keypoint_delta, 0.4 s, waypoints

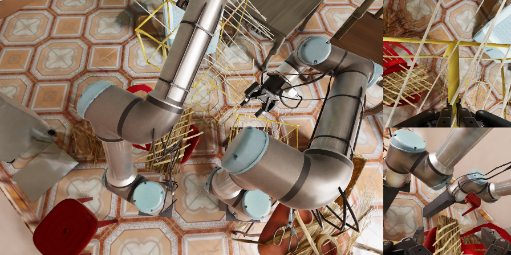R 242 686 350, -59 64 -49, -79 -59 18, 87. L 0 496 667, -2 98 18, 53 -14 84, 8. Camera 1471, 2 93 38, 100 -2 0

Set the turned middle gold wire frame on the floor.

R454548557504344387525347442 L500500500496501494504499506
